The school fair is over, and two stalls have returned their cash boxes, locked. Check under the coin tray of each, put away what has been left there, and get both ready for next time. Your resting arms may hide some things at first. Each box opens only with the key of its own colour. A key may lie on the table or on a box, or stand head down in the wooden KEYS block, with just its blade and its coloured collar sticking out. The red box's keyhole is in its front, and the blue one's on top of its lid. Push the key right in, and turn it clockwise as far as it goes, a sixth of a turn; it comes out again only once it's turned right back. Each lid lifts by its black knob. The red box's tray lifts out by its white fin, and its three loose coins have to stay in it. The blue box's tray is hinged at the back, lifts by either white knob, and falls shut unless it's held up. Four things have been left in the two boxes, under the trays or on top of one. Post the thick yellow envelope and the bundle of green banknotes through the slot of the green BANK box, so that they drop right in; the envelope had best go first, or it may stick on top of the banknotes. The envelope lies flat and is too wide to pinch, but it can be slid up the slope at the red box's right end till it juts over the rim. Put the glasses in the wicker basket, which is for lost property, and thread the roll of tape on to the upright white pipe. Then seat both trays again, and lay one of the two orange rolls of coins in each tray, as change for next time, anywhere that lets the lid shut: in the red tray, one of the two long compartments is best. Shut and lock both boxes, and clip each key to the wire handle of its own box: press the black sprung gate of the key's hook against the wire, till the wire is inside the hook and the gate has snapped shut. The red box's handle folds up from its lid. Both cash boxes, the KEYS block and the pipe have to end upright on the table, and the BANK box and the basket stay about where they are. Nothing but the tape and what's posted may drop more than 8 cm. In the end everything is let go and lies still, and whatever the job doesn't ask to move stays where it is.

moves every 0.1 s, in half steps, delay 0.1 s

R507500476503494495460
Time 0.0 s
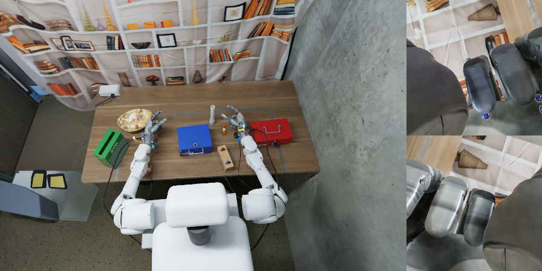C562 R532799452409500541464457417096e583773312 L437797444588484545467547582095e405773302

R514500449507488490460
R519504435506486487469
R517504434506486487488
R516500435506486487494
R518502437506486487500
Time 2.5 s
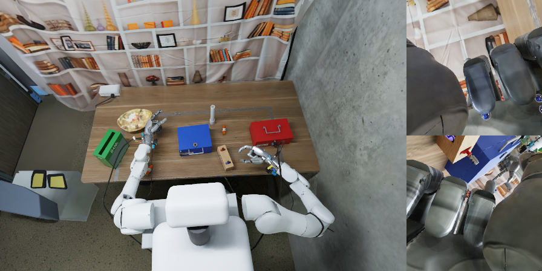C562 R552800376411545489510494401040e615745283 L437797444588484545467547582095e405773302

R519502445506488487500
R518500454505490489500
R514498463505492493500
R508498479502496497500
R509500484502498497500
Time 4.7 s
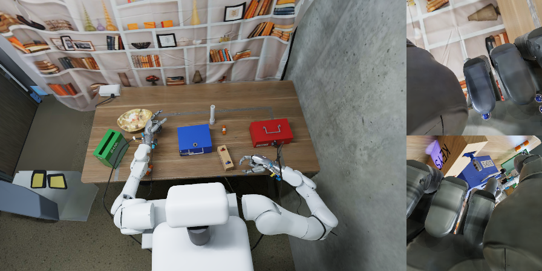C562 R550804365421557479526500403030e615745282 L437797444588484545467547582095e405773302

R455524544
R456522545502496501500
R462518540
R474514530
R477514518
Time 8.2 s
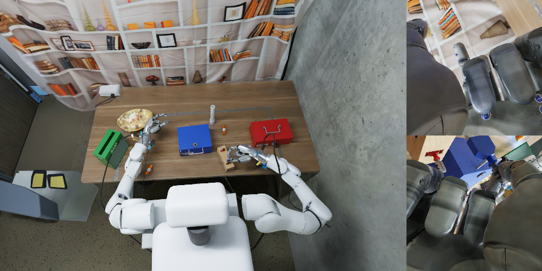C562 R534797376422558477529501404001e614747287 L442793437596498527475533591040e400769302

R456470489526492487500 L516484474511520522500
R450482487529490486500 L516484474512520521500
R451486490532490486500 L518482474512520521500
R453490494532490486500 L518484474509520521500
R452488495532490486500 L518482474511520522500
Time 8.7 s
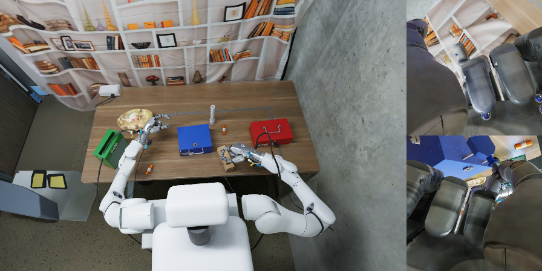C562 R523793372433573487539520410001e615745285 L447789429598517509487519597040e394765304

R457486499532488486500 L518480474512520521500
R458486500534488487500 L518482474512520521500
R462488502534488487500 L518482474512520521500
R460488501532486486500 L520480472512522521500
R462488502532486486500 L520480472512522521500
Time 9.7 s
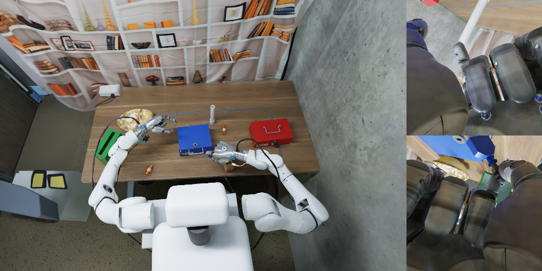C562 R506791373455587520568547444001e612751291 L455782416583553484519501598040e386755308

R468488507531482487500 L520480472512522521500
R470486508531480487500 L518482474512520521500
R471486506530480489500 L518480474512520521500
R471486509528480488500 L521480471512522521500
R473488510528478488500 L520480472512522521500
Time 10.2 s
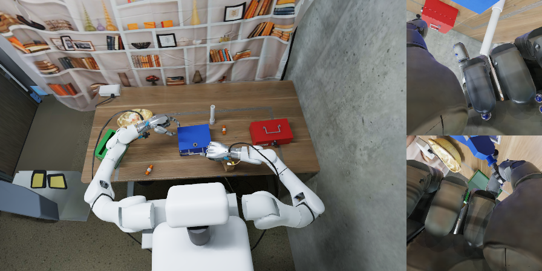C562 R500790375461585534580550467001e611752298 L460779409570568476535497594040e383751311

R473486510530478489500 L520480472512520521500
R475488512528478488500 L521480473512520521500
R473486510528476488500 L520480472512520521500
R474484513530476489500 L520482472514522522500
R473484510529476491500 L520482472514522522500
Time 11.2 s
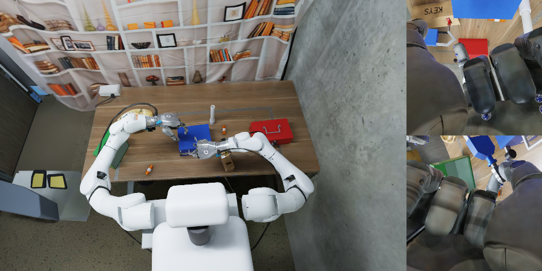C562 R489785382459569559591531528001e605752321 L469771395527593475568500574040e382742319

R483490503513486495500 L515488486508512510500
R484492506516484494500 L510492482507512515500
R484488506518484495500 L514488480508514513500
R489492502510490497500 L510492490505508506500
R490494500507492497500 L507496493503506507500
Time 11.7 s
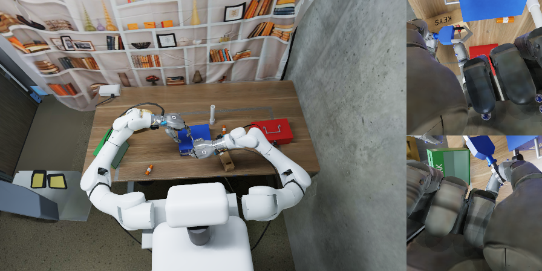C562 R486783383455564562589523540001e603750327 L471769391517596478574502567040e382739322

R490498503510490497500 L507496490503508510500
R488498504511488498500 L511492488506510509500
R486496502511488498500 L511492488506508509500
R489496502510490497500 L509494487504508508500
R491498499506494499500 L506496492504506505500
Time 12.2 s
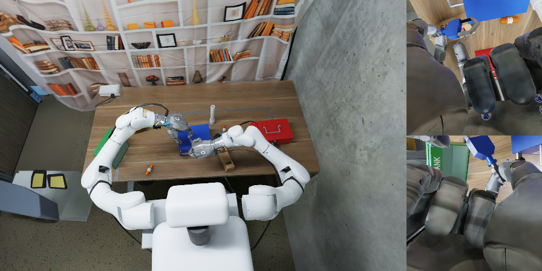C562 R484783384452560564585516549001e602749330 L473768389508598481578506562040e383738324

R494498498 L502498497
R497498498
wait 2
L497502498494494488500
L495504497488488475500
L487510498485484470500
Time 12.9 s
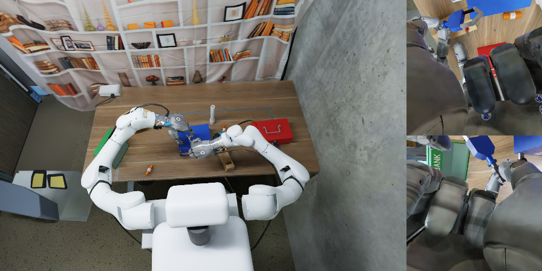C562 R484783384451559564585516550001e601748331 L473767388516596479577501564040e382739322

L486512495483484469500
L486512495482484470500
L485512494484484471500
L486512495485484470500
L486512495485484470500
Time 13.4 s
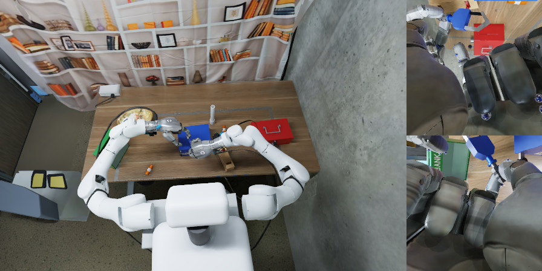C562 R484783384451559564585516551001e601748331 L472768386545584470567490573040e380744312

L486514495482484470500
L486512495482484470500
L487514494484484471500
L487512494484484471500
L487512494485484470500
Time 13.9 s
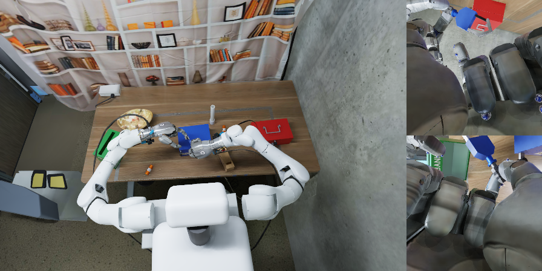C562 R484783384451559564585516551001e601748331 L469769385569564467554485583040e380749304

L487512494485484470500
L489514492482484470500
L487514494482484470500
L490514493485484470500
L490512493485484470500
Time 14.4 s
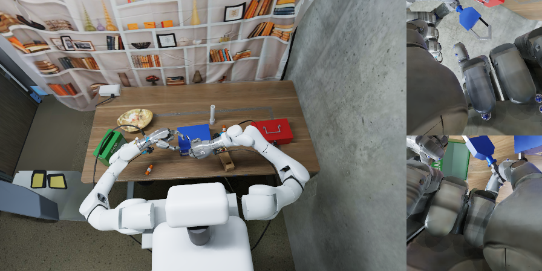C562 R484783384451559564585516551001e601748331 L467771384587539471538484591040e382755295

L490512493483484469500
L490512493483484469500
L491514491482486470500
L492514490482486470500
L495512494490492483500
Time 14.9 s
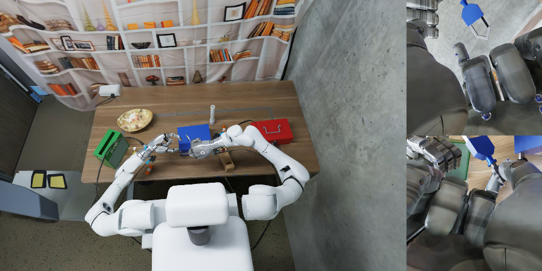C562 R484783384451559564585516551001e601748331 L465771383597513478523488597040e385760289

L499510494496498495500
hold
hold
hold
R504490505487502508500
R505480511473506518500
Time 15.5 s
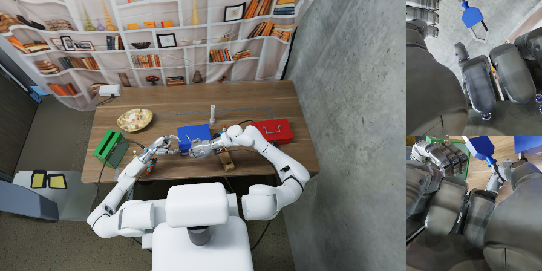C562 R483782383449561561584520550001e601749330 L465773382598507480521490597040e387762287

R511478522469510523500
R513482524469512523500
R512488518468510521500
R510488517468510521500
R510490517468510521500
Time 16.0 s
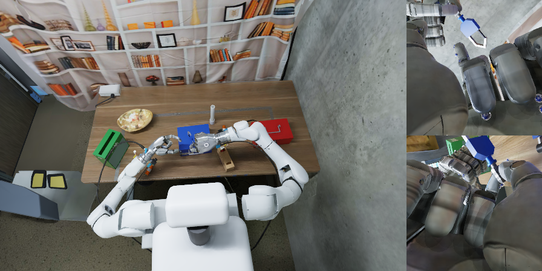C562 R485776386440565547580549535001e600751329 L465773382598507480521490597040e387762287

R508490516468510521500
R508492513469510523500
R508494513469510523500
R508494510469510523500
R506494509469510523500
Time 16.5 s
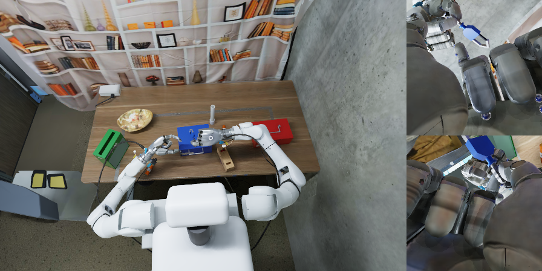C562 R486772389430562535569571513001e598755327 L465773382598507480521490597040e387762287

R504496508468510521500
R504498508468510521500
R504500508469510523500
R504502505469510523500
R502500504468508524500
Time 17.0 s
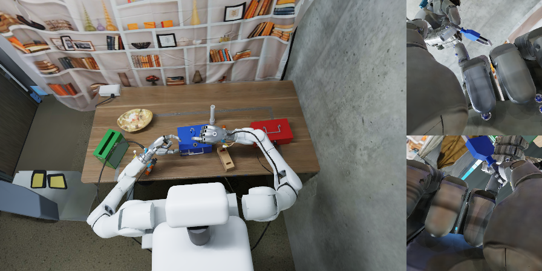C562 R486769390419554525552584487000e595760323 L465773382598507480521490597040e387762287

R502502504470508525500
R502502501470508525500
R500504500469508523500
R500506500469508523500
R498508499469508523500
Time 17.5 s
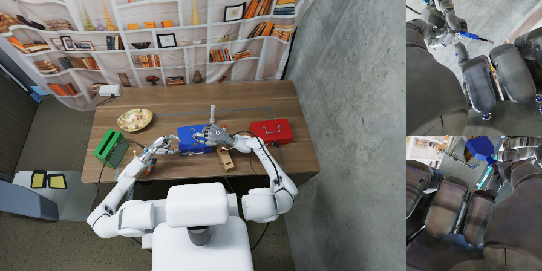C562 R486767391411541519533588465000e591766319 L465773382598507480521490597040e387762287

R498508496468508524500
R496508495470508525500
R496510495470506525500
R496510495470506525500
R495510494469506523500
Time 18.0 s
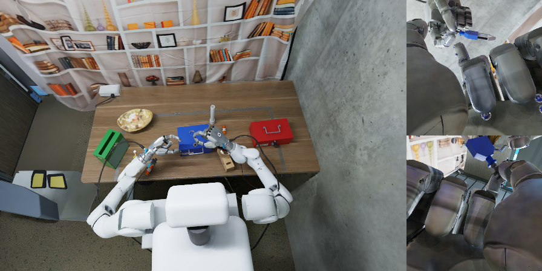C562 R486766391404522516507579439000e586772310 L465773382598507480521490597040e387762287

R493512493469506523500
R492510490470504525500
R492510490470504525500
R492514490470504525500
R492512490470504525500
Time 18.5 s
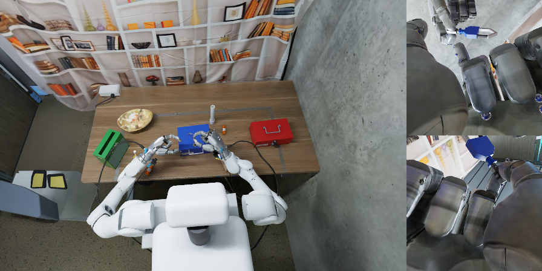C562 R485767390402503518488560421000e580777301 L465773382598507480521490597040e387762287

R491512489470504525500
R491512489470504525500
R490512486472504526500
R490514486472504526500
R490516486472502526500
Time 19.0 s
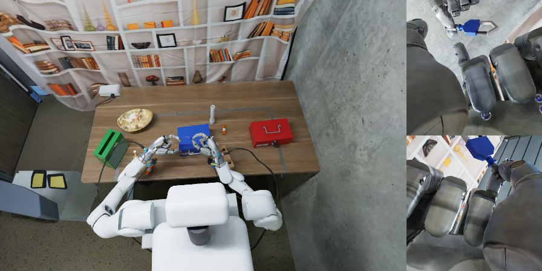C562 R484768389404487523474536411000e574780293 L465773382598507480521490597040e387762287

R489516488472502526500
R491512489482500515500
R494508491493500503500
hold
hold
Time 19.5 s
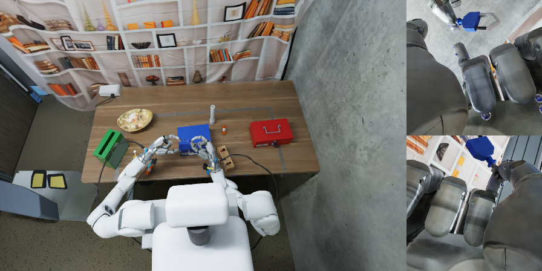C562 R483771388406477527468518407000e569782287 L465773382598507480521490597040e388763288

hold
hold
L513506519507498497500
L528512540513498495500
L535514547516500494500
L531512543513500495500
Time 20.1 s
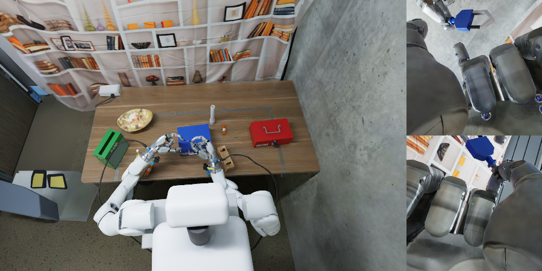C562 R483771388406478528468518407000e569782287 L469774387598506481520482596040e394767293

L521508532510500497500
L522508521
L522506513504500501500
L523504509
L513502506
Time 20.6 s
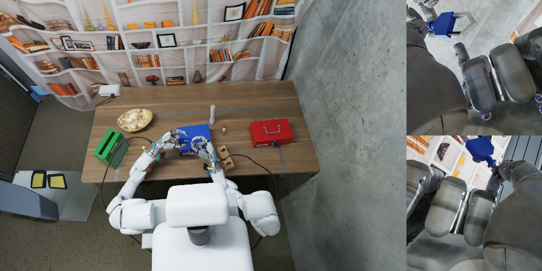C562 R483771388406478528468518407000e569782287 L474776392598506481519476595040e402771301

L510502502e517510500
L514502498e517510497
L514500498
L513500499
L514500498
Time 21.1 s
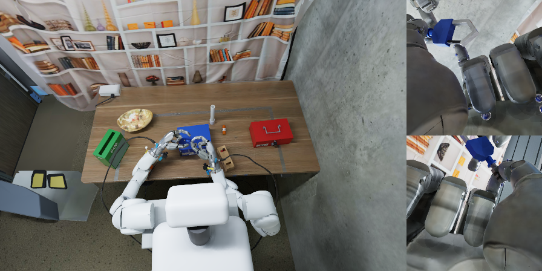C562 R483771388406478528468518407000e569782287 L478776392598506481519476595040e405773300

L508500499
hold
hold
hold
L500500500501500498460
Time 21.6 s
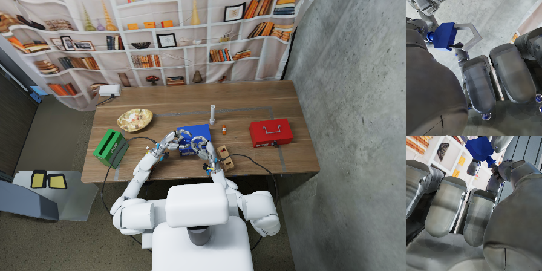C562 R483771388406478527468518407000e569782287 L479776392598506481519476595040e405773300

L500500500501500498460
L502500501500500500490
hold
hold
hold
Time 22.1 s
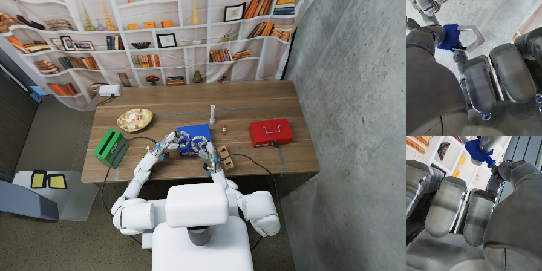C562 R483771388407478528468518407000e569782287 L479776391598506481520476595005e406773300

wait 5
R498500499502498501540
R498500499502498501540
R499500502500500500525
R502500504
R502498504
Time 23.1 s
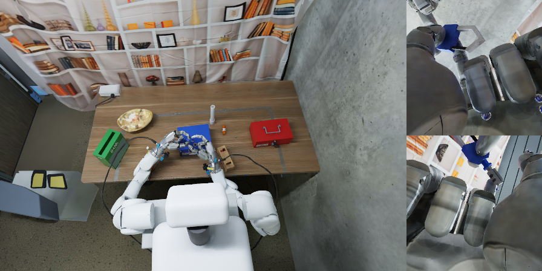C562 R483771387406477527469519407037e569782287 L479776392598505482519476595005e405773301

R503500502
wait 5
L478494507
L456490513
L452474515
L466460510
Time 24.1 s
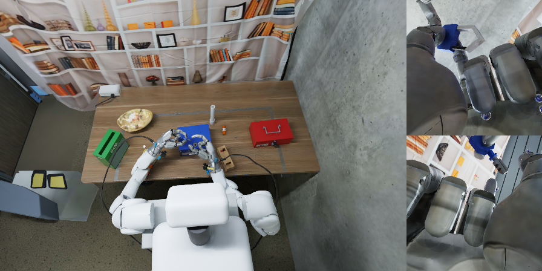C562 R483771388406477527469519407037e569782287 L472773394598505482519476595005e402771301

L484428501
L494408498
L501434496
L501476496
L501504498
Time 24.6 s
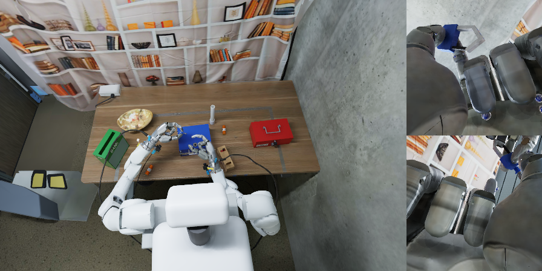C562 R483771388406477527469519407037e569782287 L470759394598506481520475595005e394767298

L500504500
hold
hold
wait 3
L509494494505502503497e499498504
L535474478516512512497e497494515
